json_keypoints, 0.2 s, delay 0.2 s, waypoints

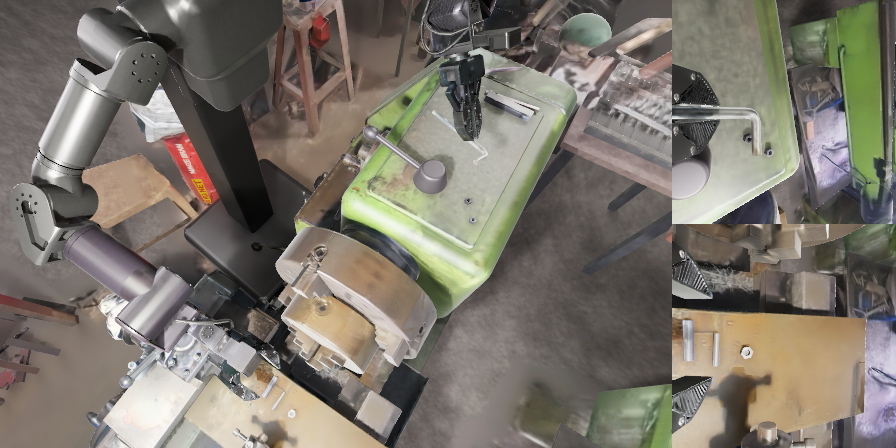R 484 -462 -164, 55 3 -83, 13 -99 5, 70. L 513 205 107, 60 -29 -75, -20 -96 21, 12. Camera 661 -423 833, -28 33 -90, 76 65 0
{"right": {"points": [418.2, -465.3, -64.1, 478.6, -417.3, -166.3, 490.0, -506.0, -162.0]}, "left": {"points": [441.4, 239.8, 196.7, 509.7, 189.8, 110.2, 516.1, 219.9, 103.6]}}

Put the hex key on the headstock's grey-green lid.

{"right": {"points": [452.1, -479.2, -95.0, 502.2, -429.5, -202.0, 513.6, -518.9, -200.1]}, "left": {"points": [438.1, 277.9, 169.7, 506.7, 249.1, 75.0, 509.8, 268.8, 73.4]}}
